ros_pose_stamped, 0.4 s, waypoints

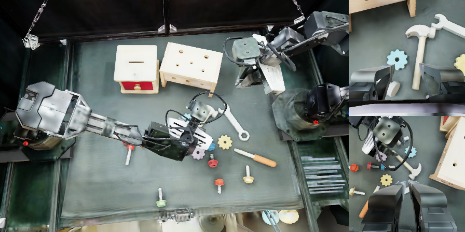R 20 -176 284, -6 46 -88, 100 7 -3, 3. L -23 -55 75, 55 -26 -79, -51 -86 -7, 41. Camera -244 20 825, 33 -2 -94, -8 -100 0
right_pose: {position: {x: 0.0201, y: -0.1760, z: 0.2838}, orientation: {x: -0.664, y: -0.708, z: -0.153, w: 0.185}}
right_gripper: {position: 0.0031}
left_pose: {position: {x: -0.0230, y: -0.0552, z: 0.0746}, orientation: {x: 0.910, y: -0.262, z: 0.317, w: 0.052}}
left_gripper: {position: 0.0406}

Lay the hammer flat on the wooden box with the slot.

right_pose: {position: {x: 0.0014, y: -0.2676, z: 0.2382}, orientation: {x: -0.688, y: -0.693, z: -0.147, w: 0.155}}
right_gripper: {position: 0.0024}
left_pose: {position: {x: -0.0629, y: -0.1115, z: 0.0665}, orientation: {x: 0.896, y: -0.331, z: 0.279, w: 0.102}}
left_gripper: {position: 0.0449}
